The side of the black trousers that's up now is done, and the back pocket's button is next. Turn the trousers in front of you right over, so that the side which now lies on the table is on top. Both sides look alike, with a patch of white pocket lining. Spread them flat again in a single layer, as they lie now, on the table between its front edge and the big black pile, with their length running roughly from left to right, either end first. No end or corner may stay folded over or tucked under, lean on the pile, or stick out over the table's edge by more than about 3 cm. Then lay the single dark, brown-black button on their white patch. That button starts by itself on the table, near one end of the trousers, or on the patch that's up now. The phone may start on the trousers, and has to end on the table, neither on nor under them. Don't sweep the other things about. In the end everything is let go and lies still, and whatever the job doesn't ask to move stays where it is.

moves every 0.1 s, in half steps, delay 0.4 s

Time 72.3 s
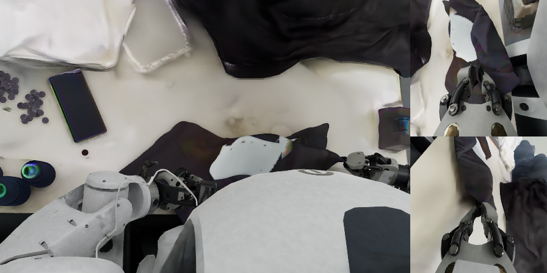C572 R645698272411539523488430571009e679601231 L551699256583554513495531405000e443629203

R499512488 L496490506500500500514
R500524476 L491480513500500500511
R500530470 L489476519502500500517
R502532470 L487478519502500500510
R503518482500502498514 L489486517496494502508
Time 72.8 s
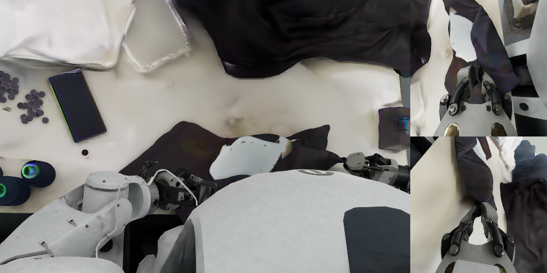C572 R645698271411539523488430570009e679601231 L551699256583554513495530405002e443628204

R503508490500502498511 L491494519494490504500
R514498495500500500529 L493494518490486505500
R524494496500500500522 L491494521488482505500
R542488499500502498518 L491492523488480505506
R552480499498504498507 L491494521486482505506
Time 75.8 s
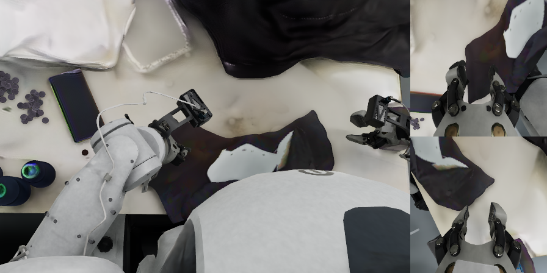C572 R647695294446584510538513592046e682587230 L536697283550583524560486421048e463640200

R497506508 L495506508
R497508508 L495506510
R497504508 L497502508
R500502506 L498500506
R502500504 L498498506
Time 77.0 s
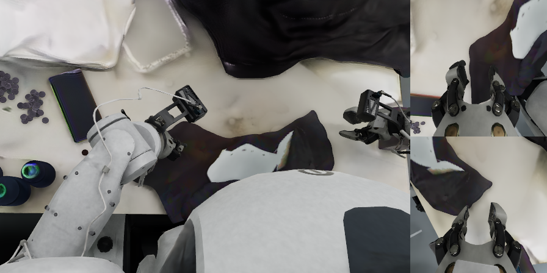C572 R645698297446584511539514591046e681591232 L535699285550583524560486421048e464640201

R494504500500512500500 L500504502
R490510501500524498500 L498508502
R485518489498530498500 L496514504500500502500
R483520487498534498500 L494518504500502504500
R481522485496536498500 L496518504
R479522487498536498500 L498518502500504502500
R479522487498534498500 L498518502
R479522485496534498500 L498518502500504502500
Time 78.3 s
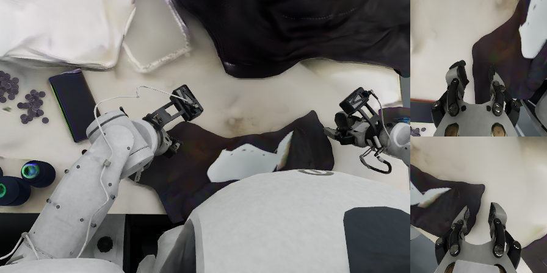C572 R639706298464586537581510558046e682589230 L534705288550584524558488420048e464641204

R502516496 L502516498
R502514498 L502514498
R502512496 L502510498
R500512496 L502510498
R500514496 L502512498
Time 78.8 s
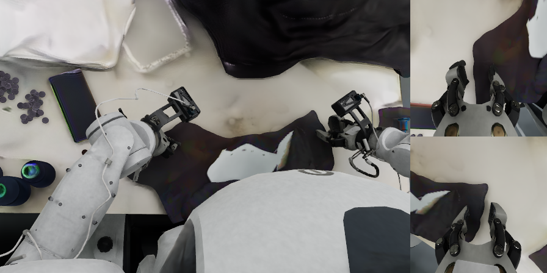C572 R638710297465586538583510554046e681592231 L533710288549584524558488420048e465641204

R500512496 L500512496
R500508496 L500508496
R500506496 L500506496
R500504496 L500504496
R500504494 L500504496
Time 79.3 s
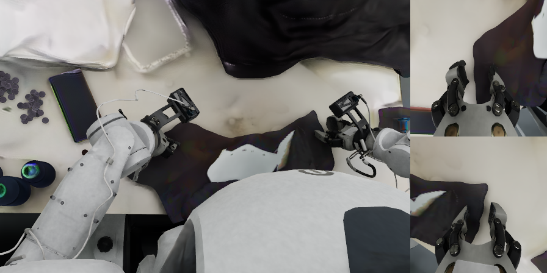C572 R638712298465586538583510554046e681594231 L534712288550583524558488420048e465642205

R500504494 L500504496
R502504496 L500504496
hold
hold
R500502498500500500484 L498502498500502500482
R500506500500500500484 L500506500500502500482
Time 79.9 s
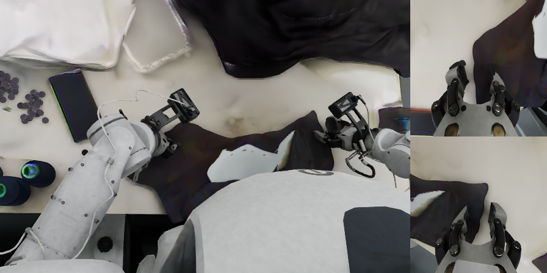C572 R638712297465586538583510555046e681594231 L534712288550584524558488420048e465642205

R502508502500502500460 L498508504500500502460
R506508502500502498467 L492510505500498502466
R504506496498502498479 L496510496498498502479
R500504496498500500490 L498508494498500500491
R502502494498500500491 L498506494498500500491
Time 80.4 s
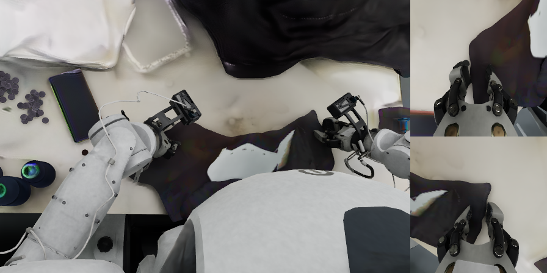C572 R638713298464585538583511555022e681595231 L534712288550583524557489419022e465642205

R504502496498500500491 L496506494498500500491
R500500500500500500491 L500500500500500500491
hold
hold
hold
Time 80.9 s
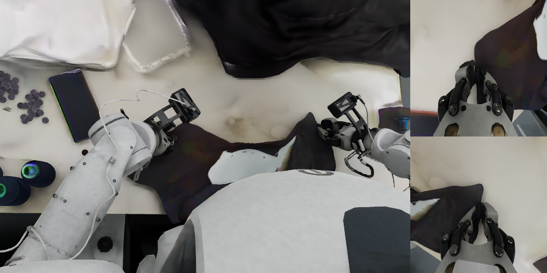C572 R637713298464585538583511554010e681595231 L534713288550583524558488419010e465642206

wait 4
R504488502 L498488504
R508476505 L497478508
R515470517500504500491 L500470528502502500491
R518470527502506500491 L501468546502504500491
R519478541504508500491 L505476568504506498491
R517488547502508500491 L505488580504506498491
R517494551502508500491 L506494586502506500491
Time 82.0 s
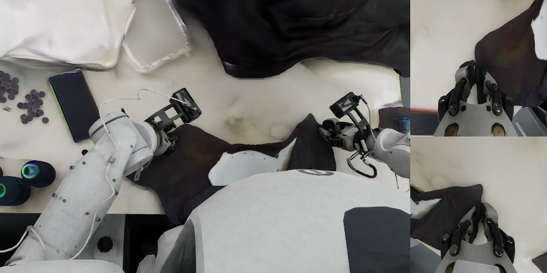C572 R638710297464586537584512554010e681594231 L535710288550584522557488418010e466642208

R519494551504510498491 L506494586502508500491
R514494535502508498491 L504492556
R514494531502506500491 L501494548502502502491
R516496533502506500491 L503498548502504502491
R516496535502506498491 L505494552
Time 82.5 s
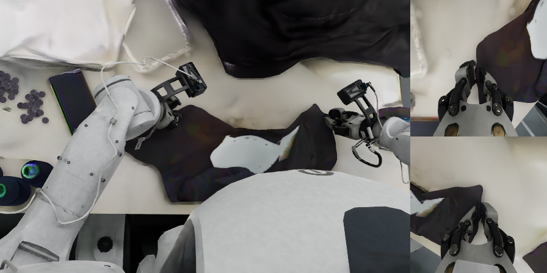C572 R642708306467586539587512548010e681594232 L537708305552583518550487414010e469645221

R512496523 L500496532
R511500519504504498491 L500500526502502500491
R513504519 L500504526
R511504519502504500491 L500504530502502500491
R511502519 L498504524e492492529
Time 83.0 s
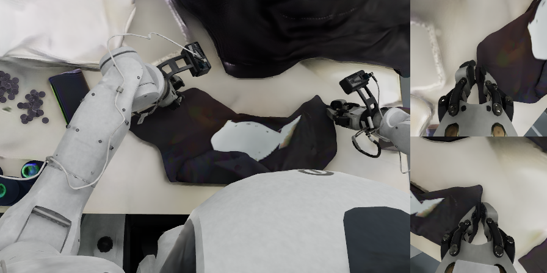C572 R643709311468586540588512545010e680597234 L539708314552584517548488413010e472645232

R511500517 L497502520e488492525
R509500513 L495502516
R509500513502504498491 L495502514
R509502513 L495502516500500500491
R509502513 L497504516
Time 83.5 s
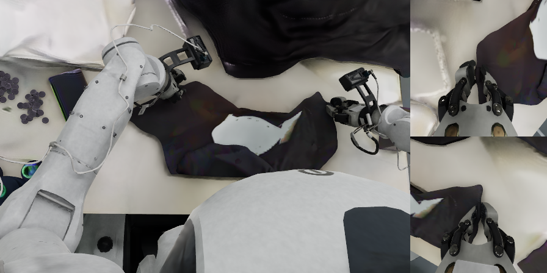C572 R644710313468585541589512543010e679599235 L540710318553583516546488412010e473644237

R511502511 L497502516
R511498509 L495500510e491494511
R511496509 L495498508e489494509
R509496509 L492498507
R509496507 L492498507
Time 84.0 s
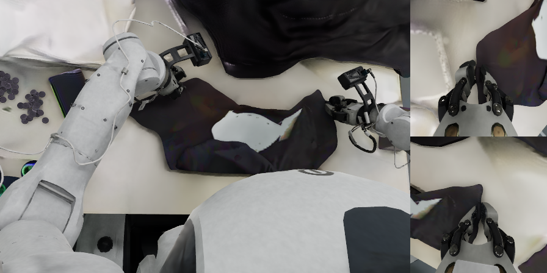C572 R644712315469585542590512542010e679600236 L540711320553583515545487412010e473643240

R509496507 L492498507
R508496505 L492498507
R508498503 L494498504
R506500502 L494498504
R506500502 L494498504
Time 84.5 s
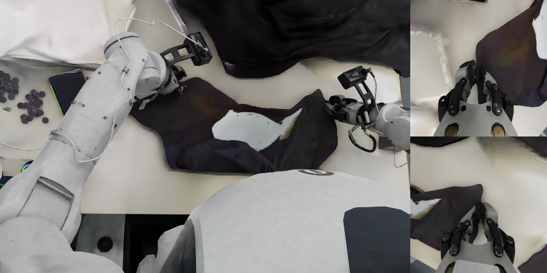C572 R644712315469585542590512542010e679600236 L540711321553583515545488412010e472643241

R504500502500502498514 L494500504
R502500502500502498509 L494500504
R496498502500500500520 L494500504
R490498501500500502513
R488474501500498502512
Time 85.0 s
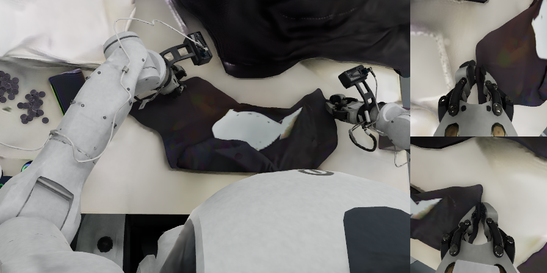C572 R645712315470585543590511542012e679600236 L540711321553583516545488412010e472643241

R488450499500498502506
R474436496502492502507
R459436489500486502505
R438456478500478504500
R428474475500472504500
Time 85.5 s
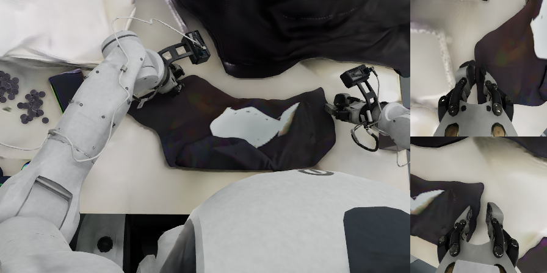C572 R646707315471586542590510542035e679598235 L539711321553584516546488412010e471642241

R440488476500478504500
R440492474500478502500
R430492467498472502500
R432494470498476504500
R434492472498476504500
